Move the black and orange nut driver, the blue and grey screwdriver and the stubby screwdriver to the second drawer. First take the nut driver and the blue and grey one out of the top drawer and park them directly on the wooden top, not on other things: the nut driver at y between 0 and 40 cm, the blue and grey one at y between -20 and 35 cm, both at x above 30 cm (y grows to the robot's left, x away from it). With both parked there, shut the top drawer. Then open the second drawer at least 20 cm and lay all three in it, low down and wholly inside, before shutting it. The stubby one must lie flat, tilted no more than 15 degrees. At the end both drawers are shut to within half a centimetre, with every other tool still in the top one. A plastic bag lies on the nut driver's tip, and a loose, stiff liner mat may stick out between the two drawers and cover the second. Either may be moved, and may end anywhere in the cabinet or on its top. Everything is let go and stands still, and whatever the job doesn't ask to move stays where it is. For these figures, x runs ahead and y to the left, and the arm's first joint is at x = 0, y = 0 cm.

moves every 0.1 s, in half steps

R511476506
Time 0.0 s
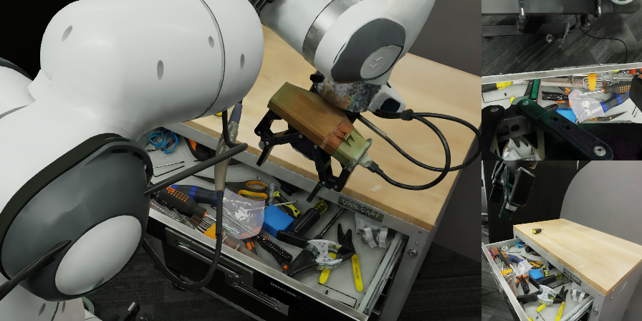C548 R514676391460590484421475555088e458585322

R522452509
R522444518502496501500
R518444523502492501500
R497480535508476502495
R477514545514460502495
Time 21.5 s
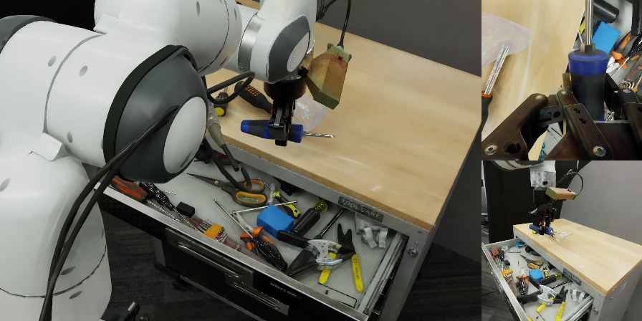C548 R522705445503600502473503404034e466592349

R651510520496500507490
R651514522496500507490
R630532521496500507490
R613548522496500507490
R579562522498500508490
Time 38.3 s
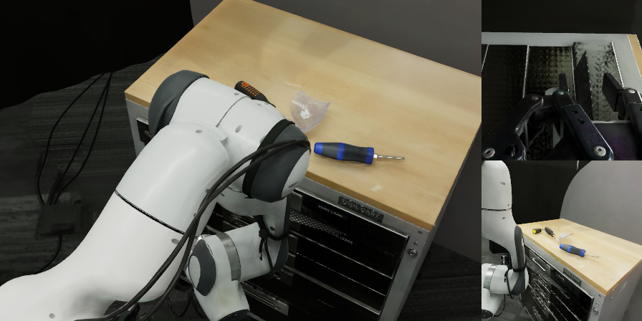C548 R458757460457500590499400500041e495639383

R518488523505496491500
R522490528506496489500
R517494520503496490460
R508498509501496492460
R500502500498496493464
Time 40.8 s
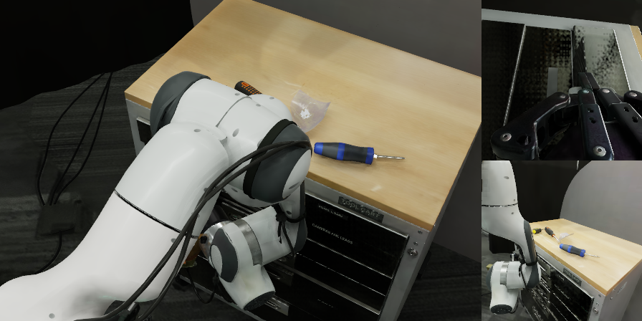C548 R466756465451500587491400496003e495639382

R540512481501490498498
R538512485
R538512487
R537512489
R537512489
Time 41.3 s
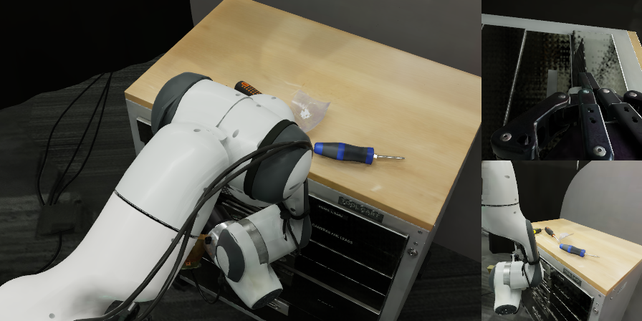C548 R466756465448500585491401495003e496639382

R539512492
R539512492
R539512492
R539512492
R539512492
R539512492500502500526
R539512492500502500526
R534510492502502501523
R515504499503500505514
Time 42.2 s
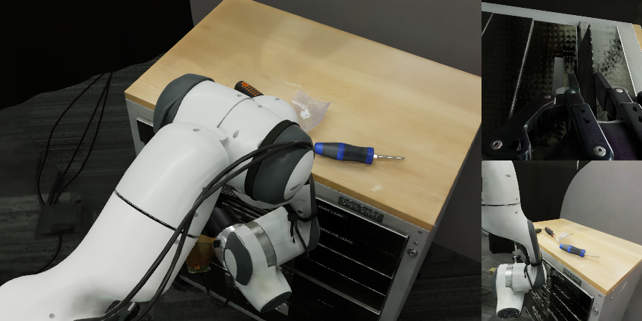C548 R471758463449503586488401496026e496639382

R499498502502500507505
R495498503504498508500
R495498503502500507500
R495498503502500507500
R497498503502500507500
R497498503502500507500
R497498503502500507500
R497498503502500507500
R490494480499494510500
R484490459493488515500
R485488436487482515500
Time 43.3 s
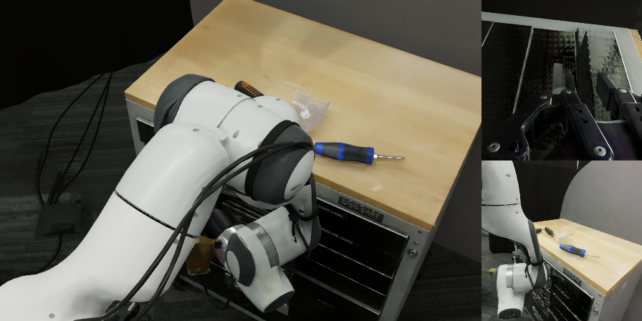C548 R469758460445503583491400498029e497638381

R491484424483480513500
R525484422481486500500
R557482428479492487500
R590488431475496473500
R606494432472496463500
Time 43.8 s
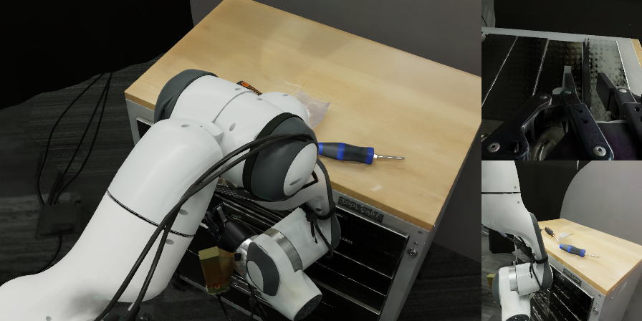C548 R478759448439515577486401508029e497633378

R614500440474500464494
R612506446478502470494
R607522461489512484500
R602536472497518495500
R600548484506522502500
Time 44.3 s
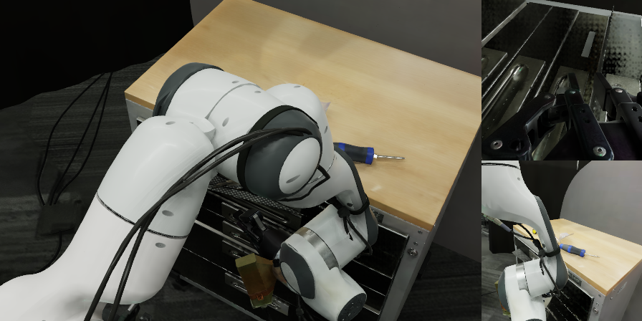C548 R499761439446531578472406518023e498627374

R601556493511524506500
R584552506514522509500
R566546517514520509500
R548536528514518509500
R534528536516516509500
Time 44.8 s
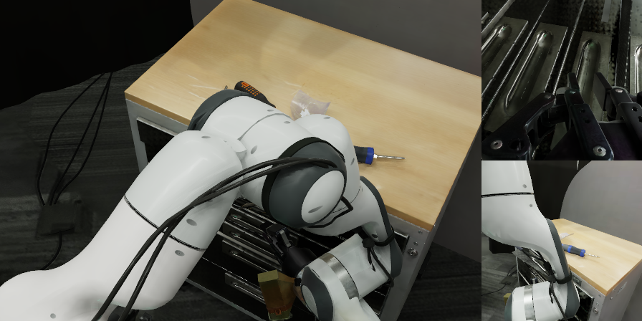C548 R512768438453526585477404517023e506637372

R523518533513512506500
R515512524511510506500
R513508517507508504500
R513504513508508502500
R511502512506506502500
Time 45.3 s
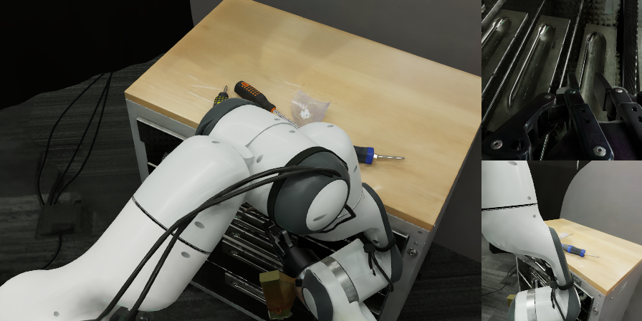C548 R514769441454523586479403515023e508641372

R509502511506506502500
R510502509505506504500
R508502509505506504500
R508502509505506504500
R508502509505506504500
R508502509505506504500
R508502509505506504500
R508504509505506504500
R504504506504506501500
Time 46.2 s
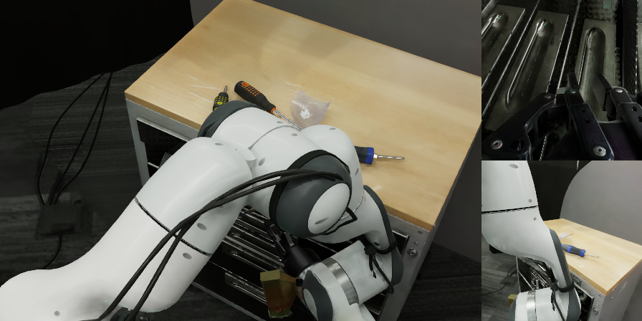C548 R515769442456521587480403513023e508641372

R503502503
hold
hold
hold
R505502510
R510504516
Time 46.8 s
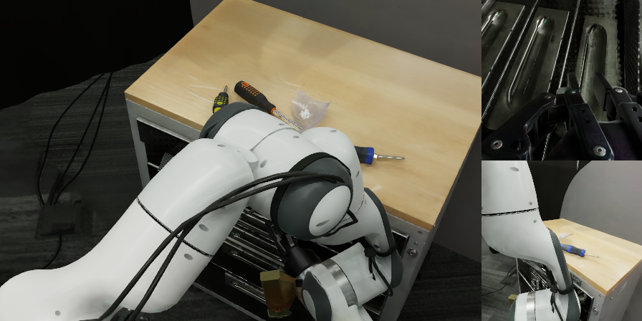C548 R515770442457520588481403513023e509642372

R512508523
R515512526
R513516525
R513520523
R511526518
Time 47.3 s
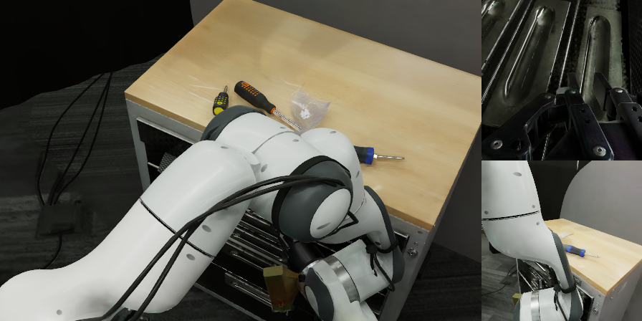C548 R517770446457519588480403511023e509644373

R512530521
R511524518
R512516521
R514508521
R517504525
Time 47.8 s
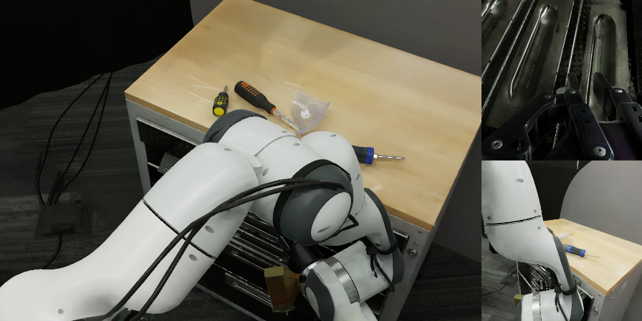C548 R517772446457518588481402511023e510646373

R517504525
R515504524
R515504524496500499478
R515504524496500499478
R515502524496500499481
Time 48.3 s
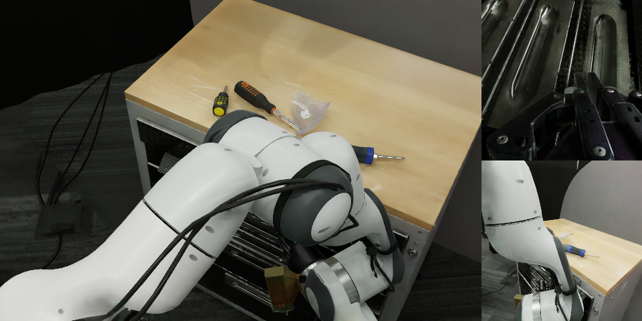C548 R517772446457518588481402511010e510646373

R517500525496500499491
R517502525496500499491
R517502525496500499491
R517502525
R517502525
R517502525
R517502525
R517502525
R517502525
R517502525
R517502525
R517502525
R517502525
R517500525
R517502525
R507492511
R497482495
R492476485
R485470474
R477470461
R469472446
R458472428
R449474412
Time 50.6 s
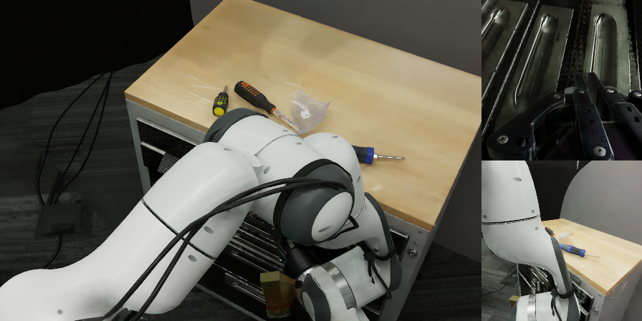C548 R515772442458519589482402512010e510645372

R444474406
R444474402497496497491
R447478411497494497491
R455480420497494497491
R462482431497494497491
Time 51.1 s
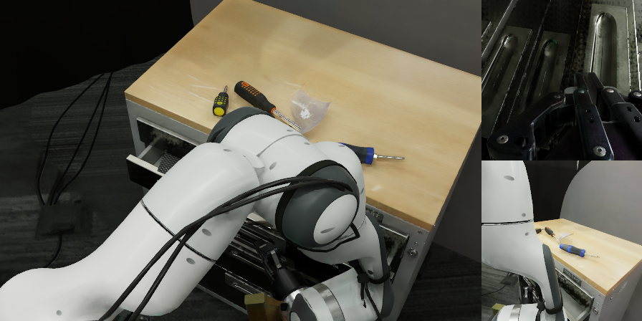C548 R508772431459518589483402512009e511642370

R464486438497494497491
R472486451497494495491
R478486459497494495491
R483486467497494495491
R484486472497494497491
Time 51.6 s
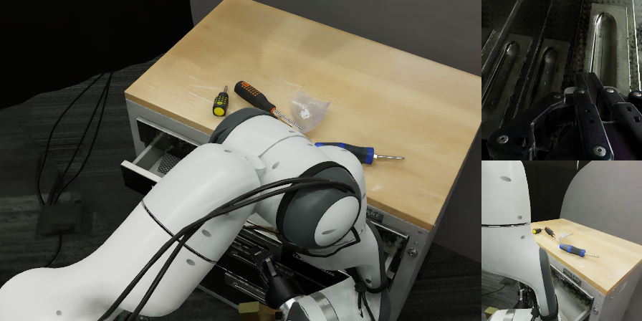C548 R506772427459518589483402512009e511642369

R486486472497494497491
R486486472497494497491
R486486472497494497491
R486486472497494497491
R487486475497494497491
R491486482497494495491
R496486492
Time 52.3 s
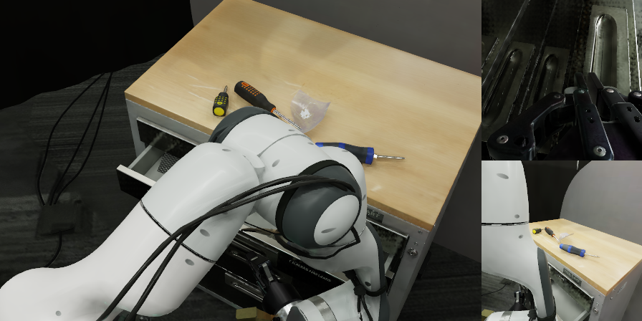C548 R504772424457519588482402513010e511641368

R502486501
R505486504
R504486506
R504486506
R504486506501498496514
R504486506501498496513
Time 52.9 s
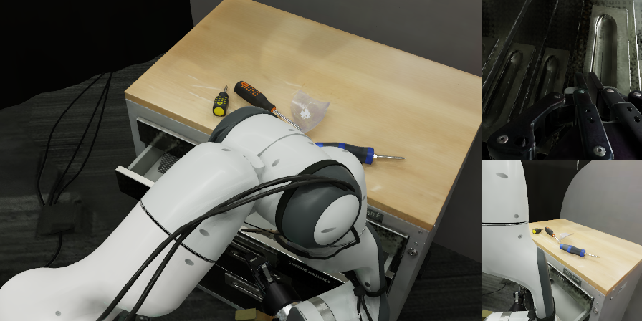C548 R503772423457520588482403513014e511641368

R504486506501498496513
R506488508
R505494510
R503498509
R503498509
R503498509
R503498509
R503498509
R503498509
R495498490496496499500
R488496473493490496500
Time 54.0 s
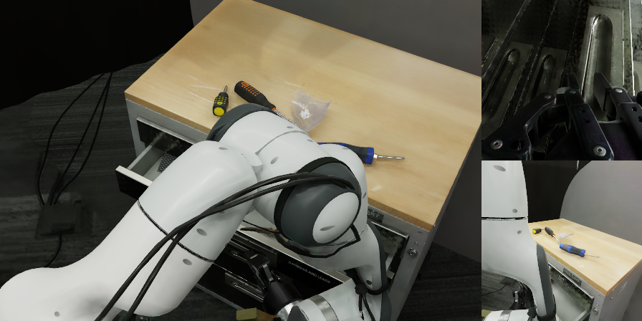C548 R503770422456520587480403512023e510638368

R485480462483484486500
R485466455476480477500
R490438461462476462490
R493412468453474451490
R507396485444472446487
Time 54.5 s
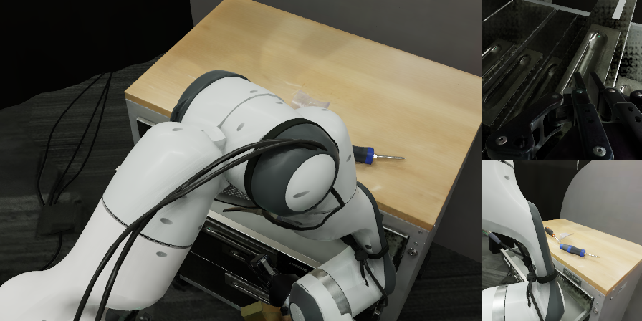C548 R504763416451543576460412524011e500622366

R520386498440474447494
R541394511437476448491
R558410521439478449500
R565446534449484458495
R567482547456490467500
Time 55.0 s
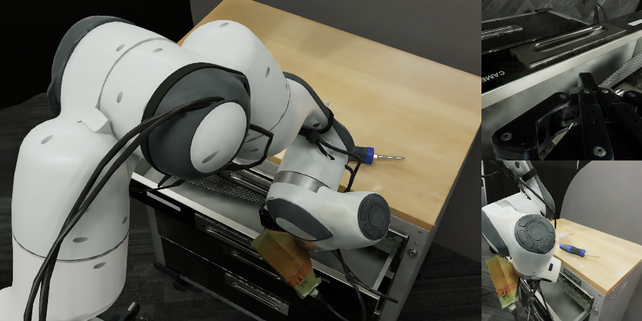C548 R512744421460580545430442541001e476599358

R558534546465494478500
R553574543471496484500
R541606528477496488500
R533628515480498491500
R522628505481498494500
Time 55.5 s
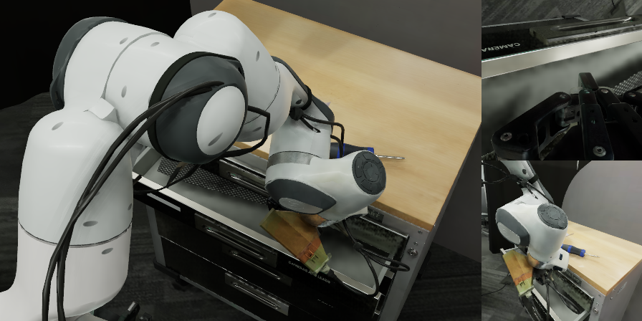C548 R517751426466588533424453546001e476603365

R514620502485498495500
R504588493491500495500
R495562482
R485544468
R479530455
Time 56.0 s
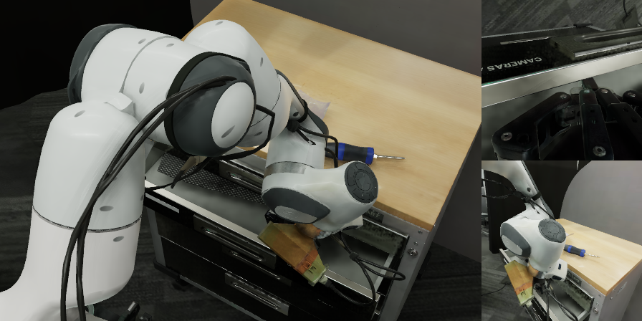C548 R517761424467590529423457547000e477608371

R464526431
R449522412
R437518395497500501500
R430514385
R427512382
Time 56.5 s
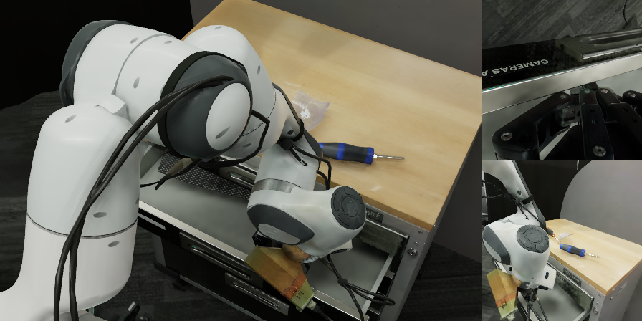C548 R511763413467590528423457547000e476606368

R429510382496500501500
R438508400
R450506416
R467506445
R481506468
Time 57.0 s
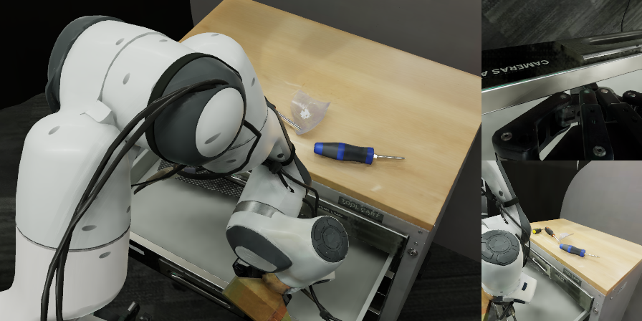C548 R501763396466590526423457547000e475601363

R490506484
R496506492
R500506494
R500508494
R501508492
R501508492
R501508492
R501508492
R501508492
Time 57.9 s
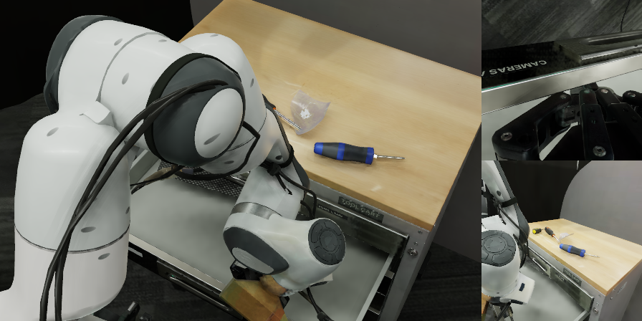C548 R500763396466590526423457547000e475600362

R501506492
R501506492
R501506492
R500506494
R501506492
R500506494
R500506494
R500506494
R500506494
R500506494
R503480499
R507454504
R510426516500496500500
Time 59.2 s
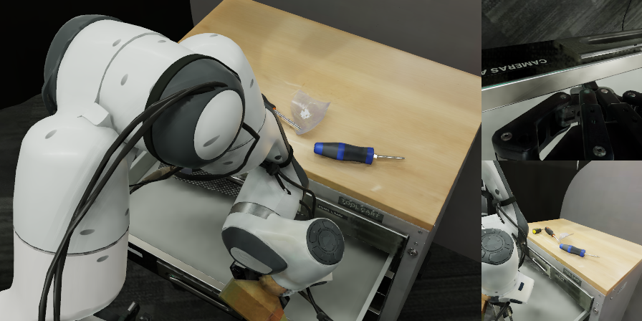C548 R501762396467591526423458547000e474599360

R512402527501494498500
R510388547508474490500
R505382563512454483500
R497382573515440480500
R494386576514432475500
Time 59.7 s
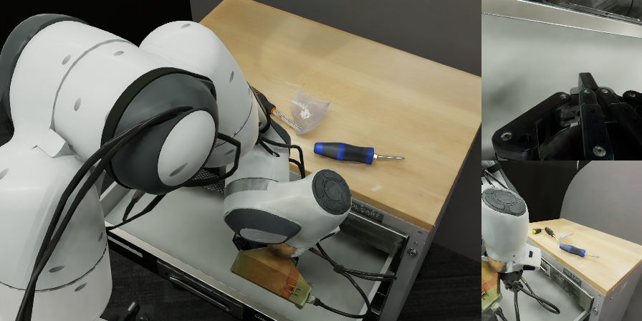C548 R503744404469592524410464524000e468591347

R492388577512436475514
R491390579510440476500
R489386585501464479518
R487384591492486485509
R481384597487502487525
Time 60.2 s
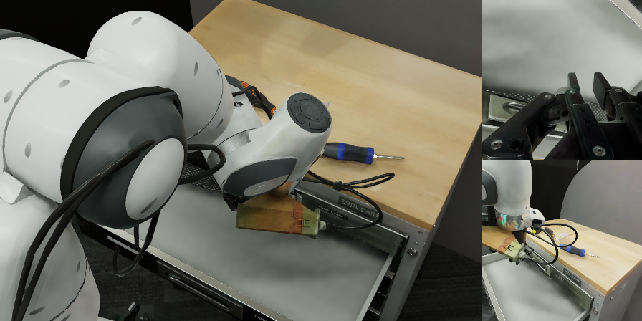C548 R502727416477595520403478496022e462587335

R477386598484508491518
R475402608482512490531
R475416616480514489522
R472442638477516488513
R470462656475516488500
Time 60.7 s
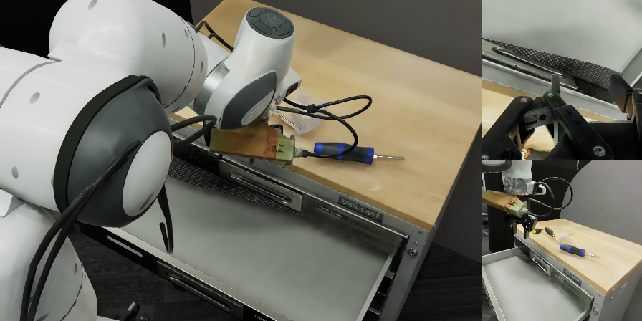C548 R497708435486598516401485503054e459586333

R470492675473516485500
R471516684471516484500
R476530684471516484500
R480534678473516485500
R489530650477514486500
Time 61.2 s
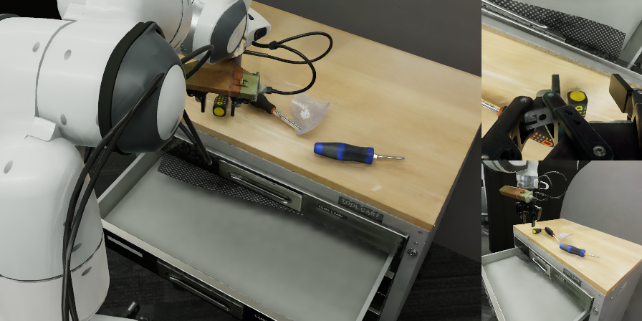C548 R488707467494600507401493513054e459594356

R496524621479512487500
R504516577483508488500
R508508545486506491500
R509504524488504492500
R509500511490504492500
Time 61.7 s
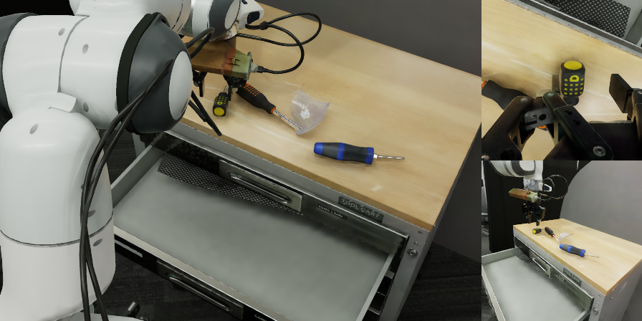C548 R487709479496600503401496516054e460601368

R508500507490504492500
R507502504490504492500
R507504504490504492500
R507504504490504492500
R507504504490502492500
R507504504490502492500
R505504504489502494500
R505504504489502494500
R505504504489502494500
R507506504490502492500
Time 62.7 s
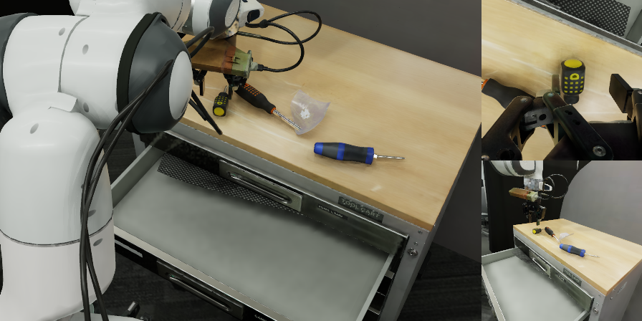C548 R487709479497600502401496516054e460601368

R507506504490502492500
R506504506492502493500
R504502508493504496500
R502500507493504496500
R503500505493502496500
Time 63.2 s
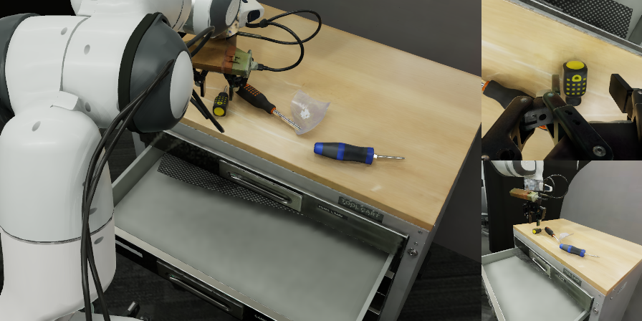C548 R487709479497600501401497516054e460602369

R503500505495502496500
R503500505496502494500
R503500505496502494500
R503500505496502494500
R503500505496502494500
R503500505496502494500
R503500505495502496500
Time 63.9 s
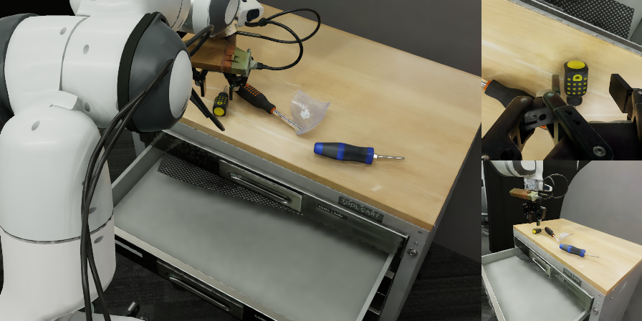C548 R487709479498600500401498517054e459602370

R501500504
R503500505
R504500501
hold
hold
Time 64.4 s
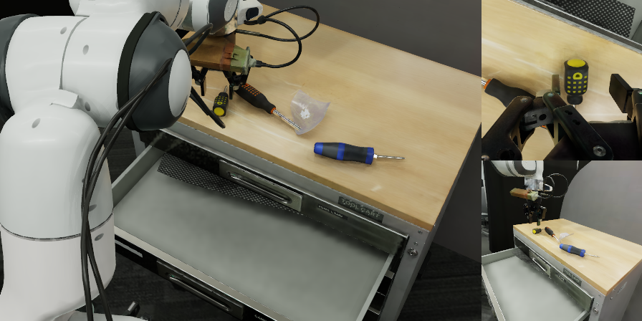C548 R488709479499600499402499517054e459603371

hold
hold
R504516514497500497500
R510530528498502493500
R507552530
R506568525
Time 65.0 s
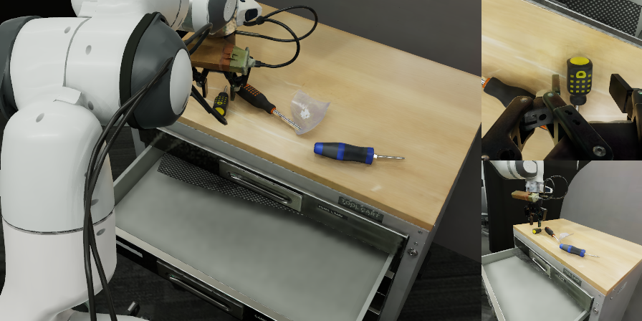C548 R488713481501600497402502518054e459605374

R505566518
R507556517
R506540515
R506530515
R504516514506500500500
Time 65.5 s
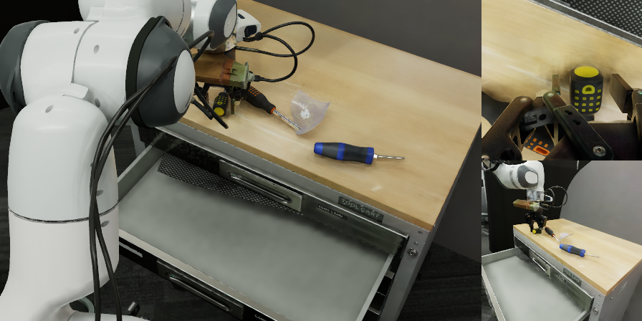C548 R488722482502600495402503518054e459609378

R504508514506500500500
R502504513506500500500
R503502511506500500500
R503502511506500500460
R503504511506500500460
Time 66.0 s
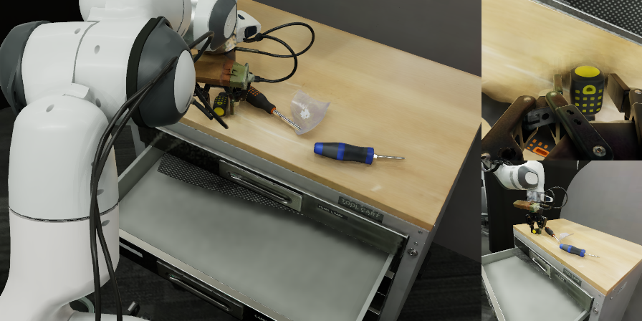C548 R488723482502600495402503518046e459610378

R503504511506500500460
R503504511506500500460
R503504511506500500469
R503504509506500500470
R502504507506500502470
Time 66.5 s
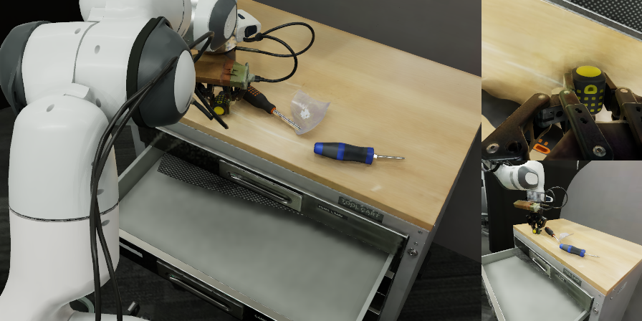C548 R489723483502600496402503518031e459610378

R501504504
hold
hold
hold
hold
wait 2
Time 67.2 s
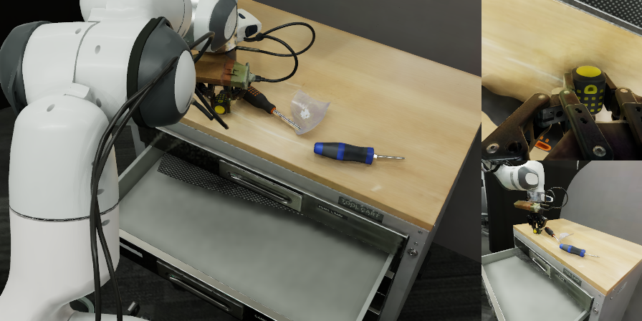C548 R489723484503600497402503518031e459610379

R497502497
R495502496
R495502496
R496502494
R496502494
R496502494
R496502494
R496502494
R494474494
R492448493
R470426476500504500490
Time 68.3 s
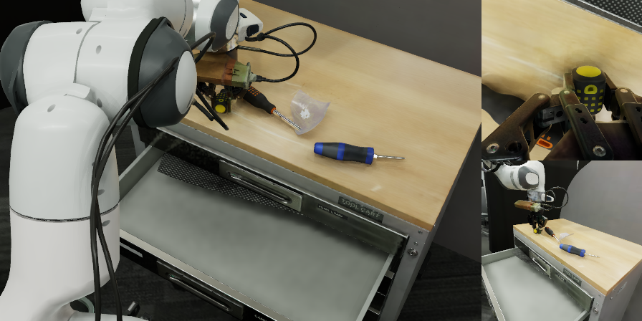C548 R489722484502600499402502519031e459609377

R449408458498510499490
R410414420496520501490
R380426391494526500490
R362452369494532500490
R357472357494536498490
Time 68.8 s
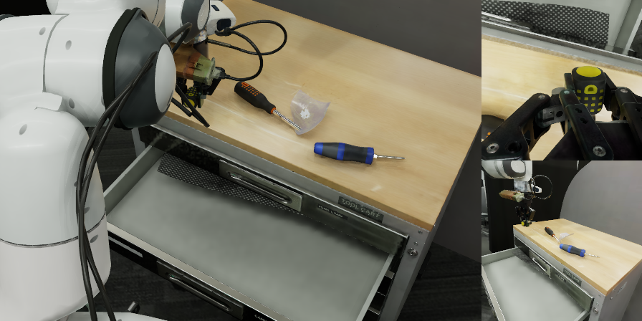C548 R472712475499600498405500531031e455600367

R371512361497532495490
R387546370500528494490
R408586388500522494490
R426612404500518494490
R441628422500514494490
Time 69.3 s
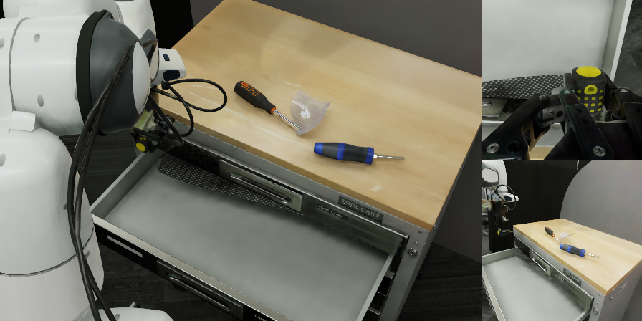C548 R450726455499600497411500546031e449594359

R446636434500512494490
R452640448499512496490
R452642459499512496490
R464634474499508496490
R473628487501506496490
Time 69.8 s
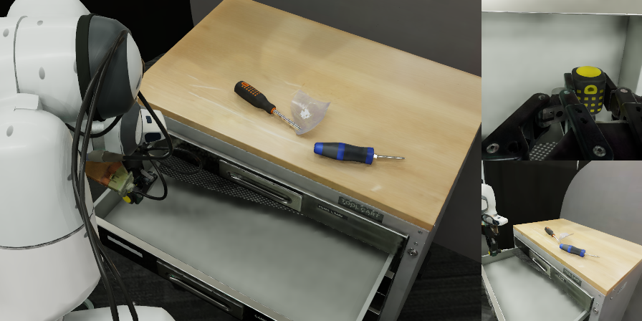C548 R442753445500600497414501551031e446601369

R484612497
R490598505
R494574511
R493556516
R491538520
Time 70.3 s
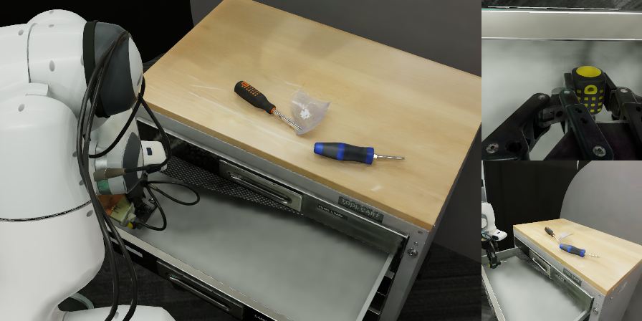C548 R441769443501600498414502551031e444610379

R491528520
R492522518
R493522516
R493514515
R493508515
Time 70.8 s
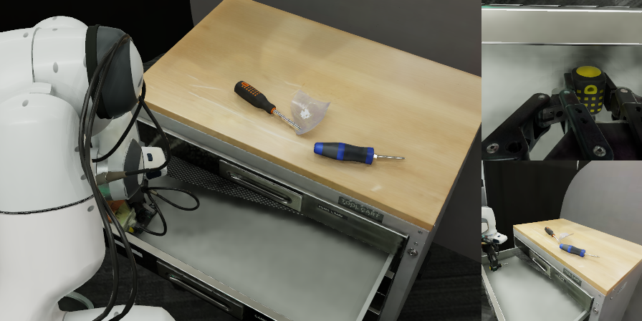C548 R441774443501600498414502551031e443614383

R493502515500502500522
R494500513500502500522
R494500513498502499522
R494500511498502499514
R494500511498502499505
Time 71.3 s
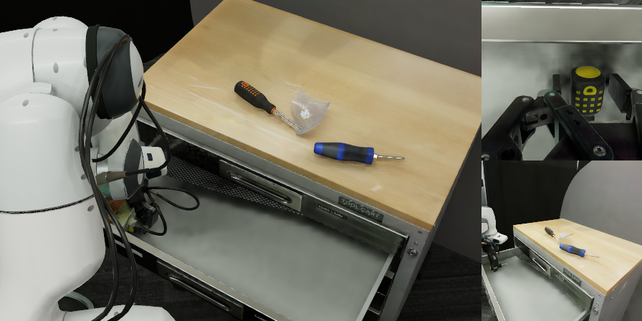C548 R441774444501600498414502551053e443614383

R494500511
R495500509
R495500509
R495500509
R495500509
R495500509
R496500507
R497500503
hold
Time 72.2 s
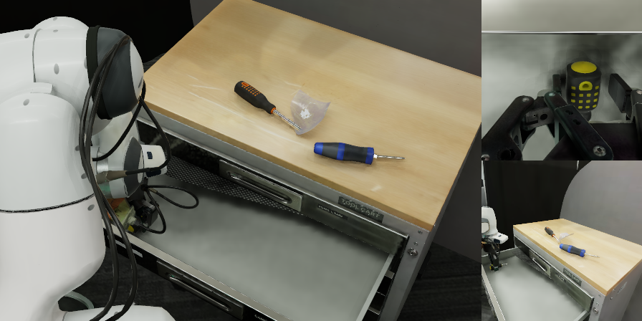C548 R440775445501600498414502552053e443615383

hold
hold
hold
hold
hold
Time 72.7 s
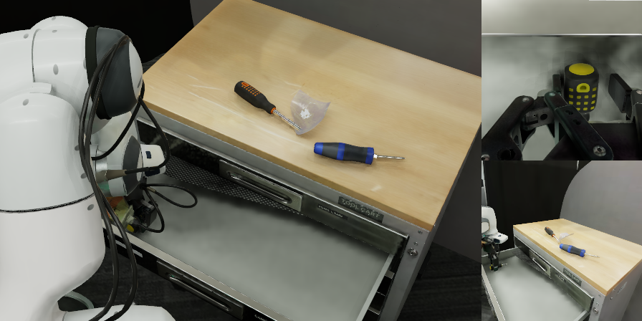C548 R440775445501600497414502552053e443615383

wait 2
R503470499
R503442499
R508404502500496500500
R513372506502490501500
R530344510502474501500
R549330512502460501500
